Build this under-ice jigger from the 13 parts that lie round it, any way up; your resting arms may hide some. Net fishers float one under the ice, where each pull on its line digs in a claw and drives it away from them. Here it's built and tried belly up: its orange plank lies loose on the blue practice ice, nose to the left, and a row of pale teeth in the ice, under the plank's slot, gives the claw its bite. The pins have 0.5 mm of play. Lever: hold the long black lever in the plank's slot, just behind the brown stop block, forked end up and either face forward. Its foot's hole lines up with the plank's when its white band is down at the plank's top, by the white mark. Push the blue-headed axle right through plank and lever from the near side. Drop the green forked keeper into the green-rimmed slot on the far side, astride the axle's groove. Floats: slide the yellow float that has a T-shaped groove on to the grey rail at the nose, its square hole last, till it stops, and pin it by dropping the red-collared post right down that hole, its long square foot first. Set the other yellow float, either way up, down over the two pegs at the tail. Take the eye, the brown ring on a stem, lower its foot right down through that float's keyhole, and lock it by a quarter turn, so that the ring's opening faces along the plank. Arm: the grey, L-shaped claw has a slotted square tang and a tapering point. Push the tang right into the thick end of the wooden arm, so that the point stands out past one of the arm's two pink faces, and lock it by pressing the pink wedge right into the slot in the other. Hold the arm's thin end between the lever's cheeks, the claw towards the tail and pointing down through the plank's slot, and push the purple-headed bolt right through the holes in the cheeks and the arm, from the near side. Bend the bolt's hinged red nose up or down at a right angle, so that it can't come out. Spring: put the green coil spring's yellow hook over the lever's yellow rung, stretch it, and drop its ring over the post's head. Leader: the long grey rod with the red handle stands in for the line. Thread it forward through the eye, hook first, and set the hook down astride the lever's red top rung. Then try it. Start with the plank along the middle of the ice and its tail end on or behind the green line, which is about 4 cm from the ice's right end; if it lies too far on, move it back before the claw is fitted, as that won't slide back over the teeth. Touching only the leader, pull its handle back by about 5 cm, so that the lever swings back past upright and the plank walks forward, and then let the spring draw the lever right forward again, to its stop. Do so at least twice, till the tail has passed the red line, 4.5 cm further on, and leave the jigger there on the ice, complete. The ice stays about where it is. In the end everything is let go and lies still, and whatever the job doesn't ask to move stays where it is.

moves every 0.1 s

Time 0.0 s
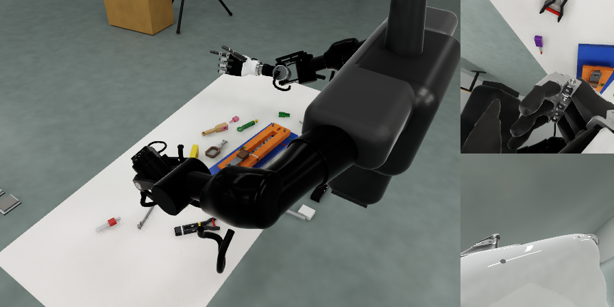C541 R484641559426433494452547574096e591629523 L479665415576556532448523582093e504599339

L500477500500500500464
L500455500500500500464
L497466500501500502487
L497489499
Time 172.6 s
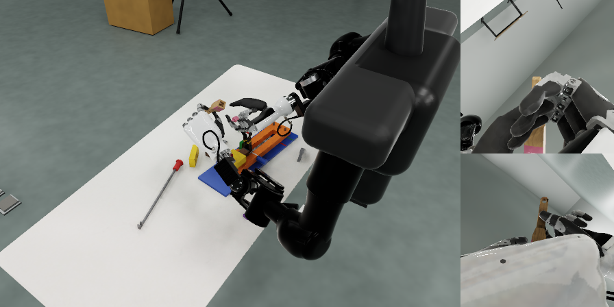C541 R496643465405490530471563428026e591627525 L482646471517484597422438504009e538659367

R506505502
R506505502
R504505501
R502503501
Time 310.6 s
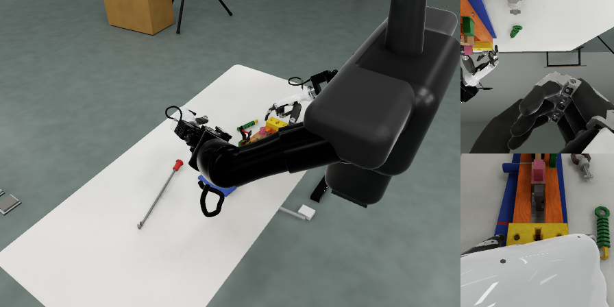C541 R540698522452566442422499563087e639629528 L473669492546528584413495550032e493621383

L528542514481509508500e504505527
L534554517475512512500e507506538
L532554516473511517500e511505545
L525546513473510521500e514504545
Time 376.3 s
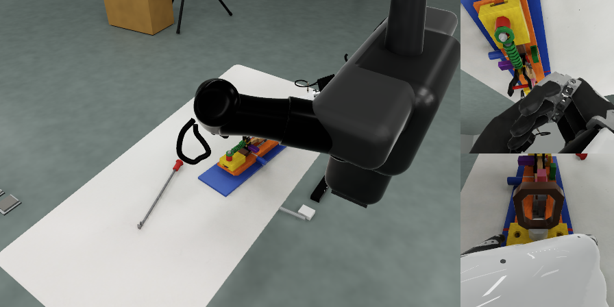C541 R543698520444553436424500565087e629616537 L496666484547573550439486578029e490592387

L476507528505495500500e498540502
L467512522505491499500e500545500
L457519513503487498500e503548498
L450529501500484497500e507549496
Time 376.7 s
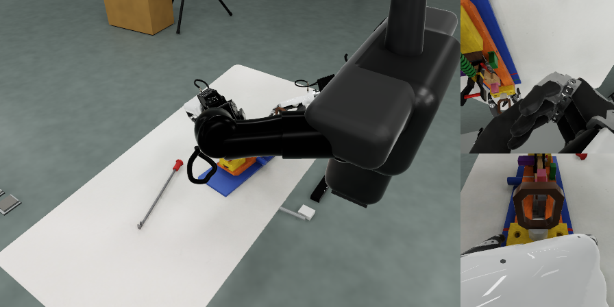C541 R543698520444553436424500565087e629616537 L480667493538569562429479567029e490609387

L445540487498481495500e510549494
L447549473496480493500e513546492
L452557461493480493500e515542491
L462559454491481492500e516537491
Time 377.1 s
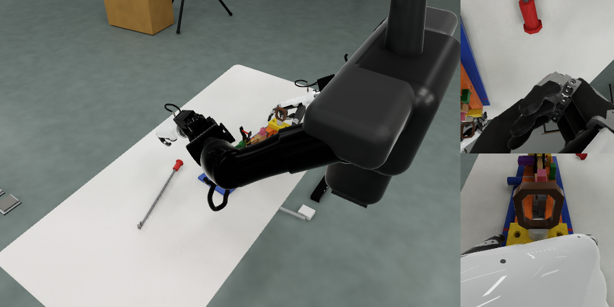C541 R543698520444553436424500565087e629616537 L457684483524570567412487545029e495625384

L473556454492484492500e515530492
L484547461493488493500e512522494
L494530475495493495500e508513496
L500513491498497498500e504506499
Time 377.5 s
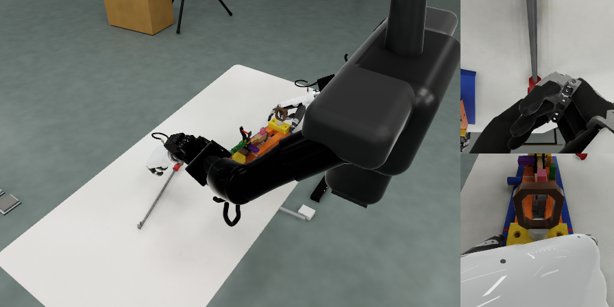C541 R543698520444553436424500565087e629616537 L450698469520574564405497532029e499633382

L501504499
hold
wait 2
L501504501
L501506502
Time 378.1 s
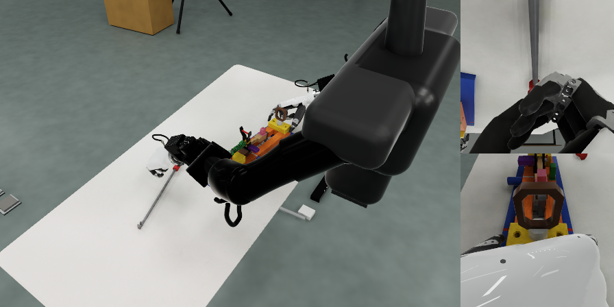C541 R543698520444553436424500565087e629616537 L450700469519574565405497532029e499634382

L502507503
L502507503
L502507502
L502505502
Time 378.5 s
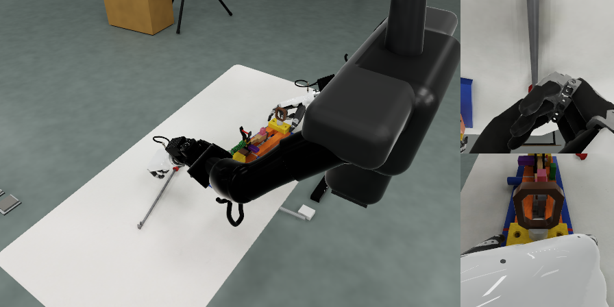C541 R543698520444553436424500565087e629616537 L450702470519574565405497531029e500635384

L502505502
L502505502
L502505501
L502505501
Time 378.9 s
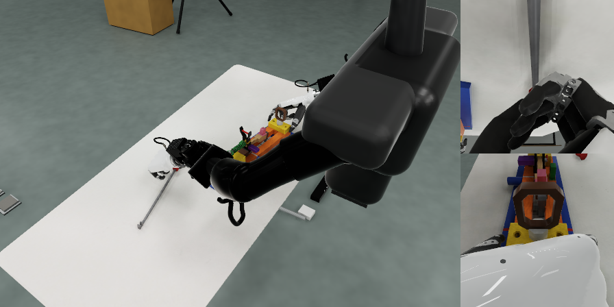C541 R543698520444553436424500565087e629616537 L450703471519574565405497531029e501636385

L501505501
L501504501
L501503502
L501504502
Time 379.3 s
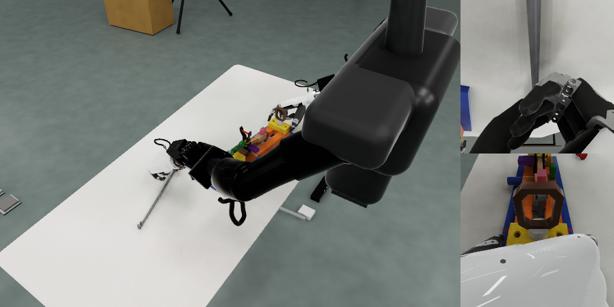C541 R543698520444553436424500565087e629616537 L450705471520574565405498531029e501636386

L502504502
L502504502
L501505502
L501504501
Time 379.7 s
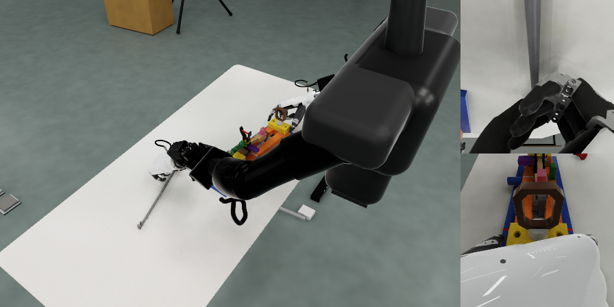C541 R543698520444553436424500565087e629616537 L450706472519574565405497531029e502637387

L501501501
hold
hold
hold
L501501500500500500467
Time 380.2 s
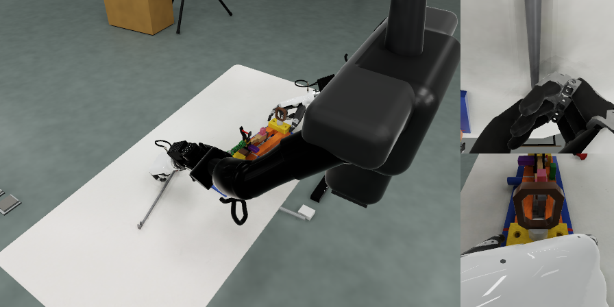C541 R543698520444553436424500565087e629616537 L451706472519574565405497531023e502637388

L501501500500500499467
L501500500500501499489
L500500500500500500489
L500500500500500500489
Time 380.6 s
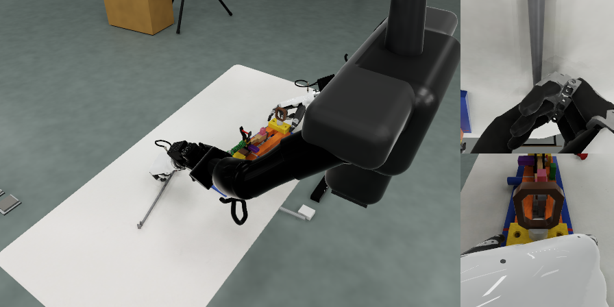C541 R543698520444553436424500565087e629616537 L451707472520574565405498532017e502637388

hold
hold
hold
hold
L500489500
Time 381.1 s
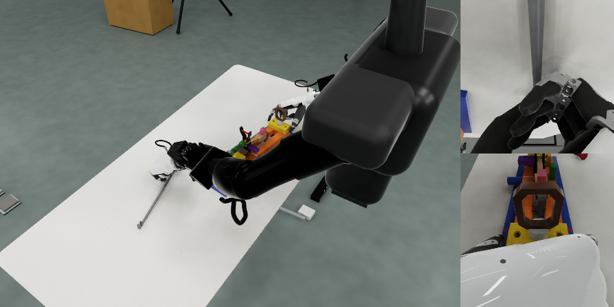C541 R543698520444553436424500565087e629616537 L451706472521574564405498532017e501636387

L500477500
L497461499
L496452499
L495447499
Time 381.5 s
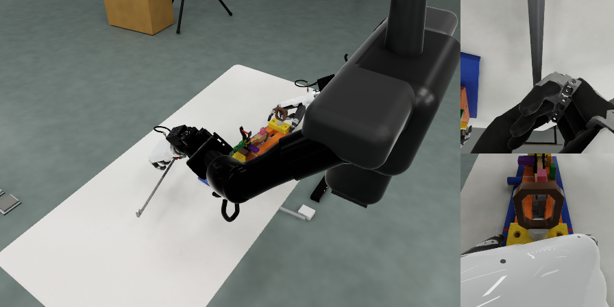C541 R543698520444553436424500565087e629616537 L452692472521574564405499532017e498632382

L495445499
L495466499
L496487499
L498499499
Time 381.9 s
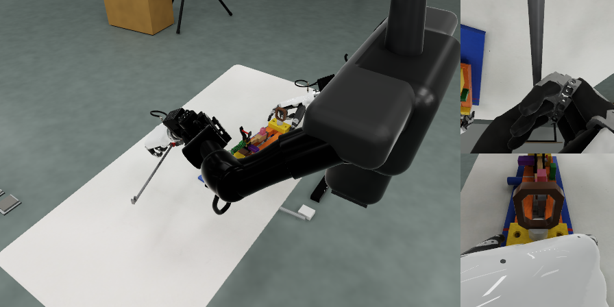C541 R543698520444553436424500565087e629616537 L451680472521574565405498532017e495627379

hold
hold
hold
hold
L502499501501500498490e500500499
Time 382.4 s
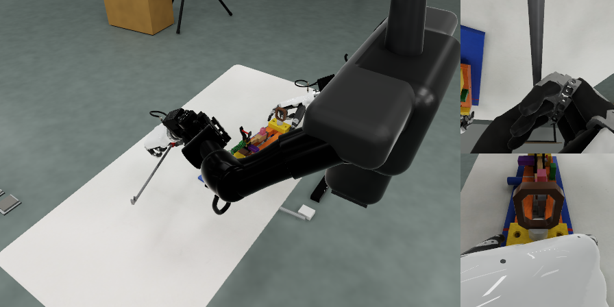C541 R543698520444553436424500565087e629616537 L451681472521573565405499532017e495627379

L509499502503500494490e500501498
L516496505506501488490e501501496
L524493507509502482490e501501494
L528486508512502478490e501501493
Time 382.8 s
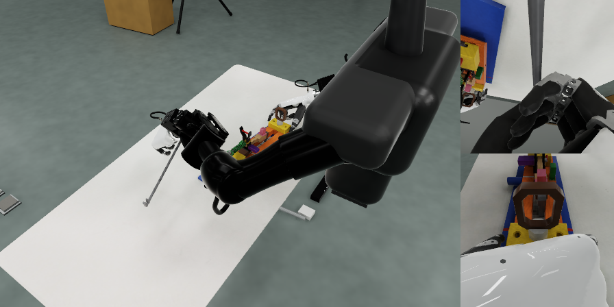C541 R543698520444553436424500565087e629616537 L460677476537559572408515535017e496627378

L530478510514503476490e501501492
L530468511517504476490e501501492
L528459511519504477490e501502492
L524455508519505478490e502502492
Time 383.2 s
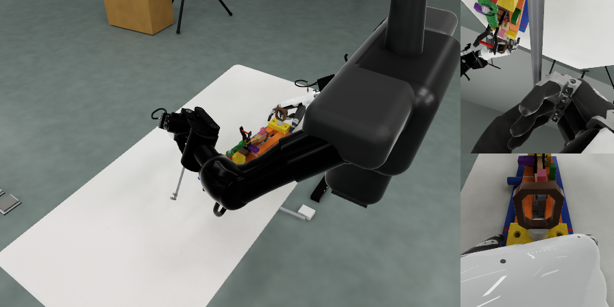C541 R543698520444553436424500565087e629616537 L473661481557522579420535548017e496628375

L520453505518505481490e501501493
L512457501516503485490e501501493
L508465499513502489490e501501494
L504480498507501493490e501500497
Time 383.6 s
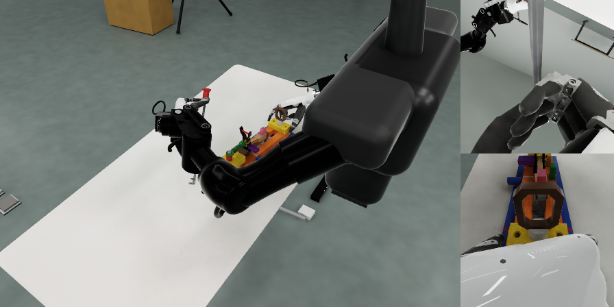C541 R543698520444553436424500565087e629616537 L478644482562492578430539560017e496628373

L501493498502501497490e500500499
hold
hold
hold
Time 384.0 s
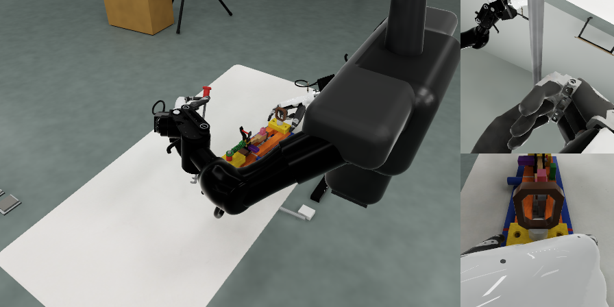C541 R543698520444553436424500565087e629616537 L479643482563491577431539561017e497628372

hold
L502500501501500498490e501502500
L510501501504501492490e503505499
L519501501508502483490e506510498
L523503499510502476490e509514497
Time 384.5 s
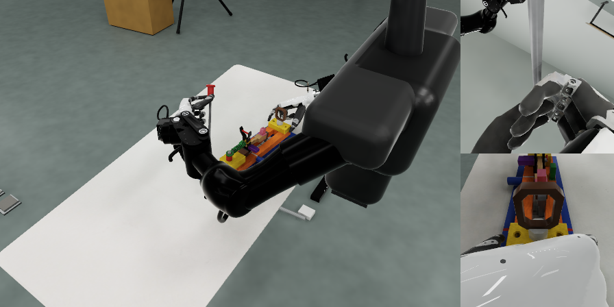C541 R543698520444553436424500565087e629616537 L483642482561473575439544566017e498631372

L521501497512501471490e511517496
L515500495513499468490e513519496
L507500492514496467490e515519495
L499502489514494468490e515518494
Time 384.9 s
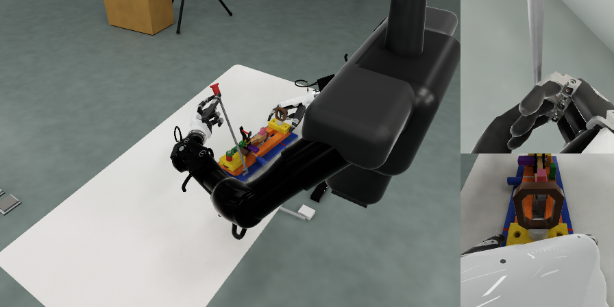C541 R543698520444553436424500565087e629616537 L487639480537434566460553575017e503637370

L491505487512493470490e515517495
L487508488510492474490e514514496
L489510490507493480490e511511496
L493508493504495488490e507507497
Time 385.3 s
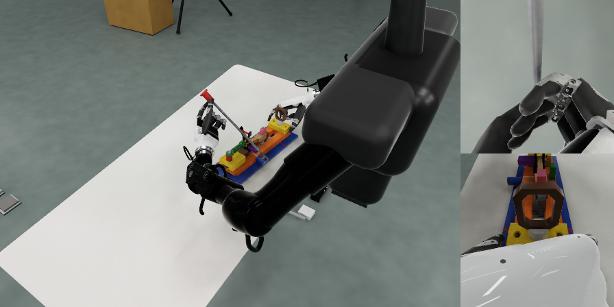C541 R543698520444553436424500565087e629616537 L482641475506419558469554579017e507642368

L498504497502498495490e503503499
L501502499
hold
hold
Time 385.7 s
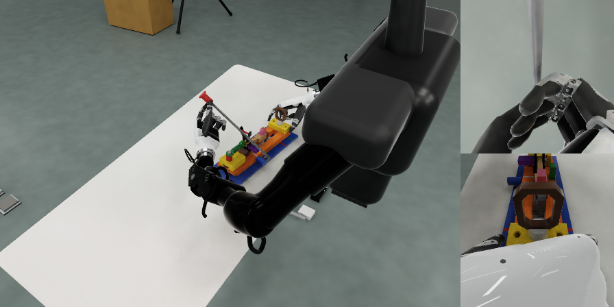C541 R543698520444553436424500565087e629615537 L482642474503418557470554579017e508643368

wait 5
R503489503
R506477507
R508466511501500500480
R509461513501500500480
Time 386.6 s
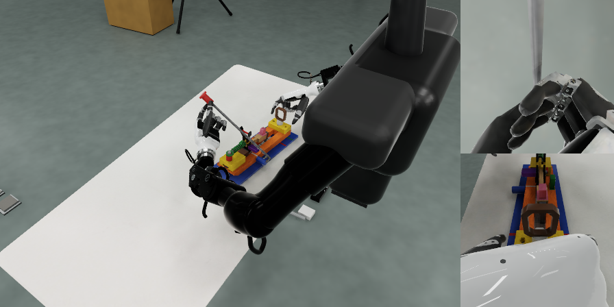C541 R545688522445553435424500565078e633608538 L482642474503418557470554579017e508643368

R510456514500500500460
R511453515500501500466
R506471510501501501487
R502490504
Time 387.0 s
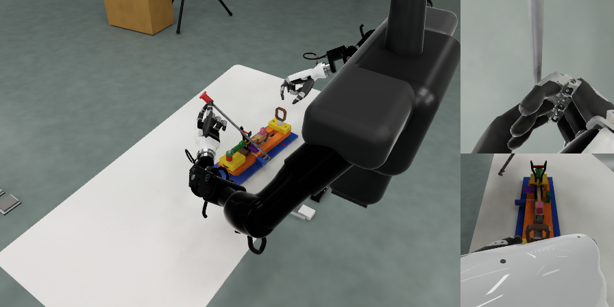C541 R548674527444553436424500566037e639597538 L482642474503418557470554579017e508643368

hold
hold
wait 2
R498500498501498500500e498500501
R490497494503495501500e494502502
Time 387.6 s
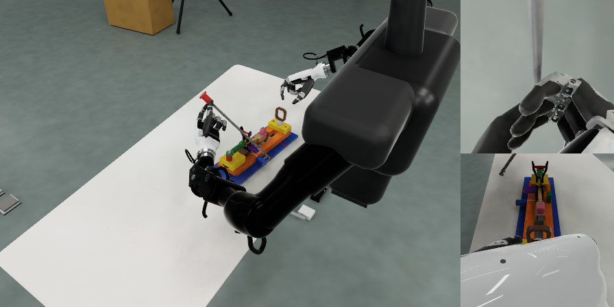C541 R548674526445553435423499564037e638597538 L482642474503418557470554579017e508643368

R479493489506491504500e487504504
R469490483509486506500e479505506
R462486476512482507500e472505506
R456482471515478508500e465502506
